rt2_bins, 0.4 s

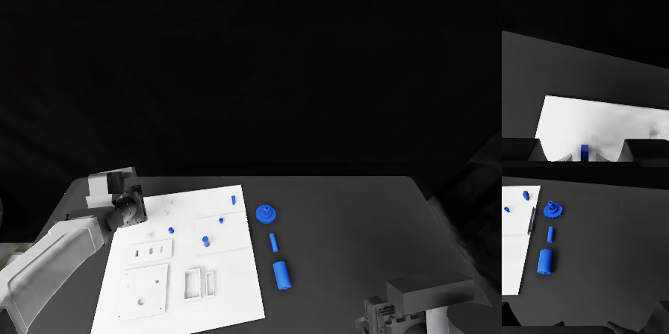R 254 -201 165, 68 11 -72, 15 -99 -1, 49. L 536 332 24, 64 19 -74, 27 -96 -1, 28. Camera 217 17 621, 65 -3 -76, -2 -100 2

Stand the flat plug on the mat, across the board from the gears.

0 128 128 128 128 128 128 86 129 128 128 129 128 128 255
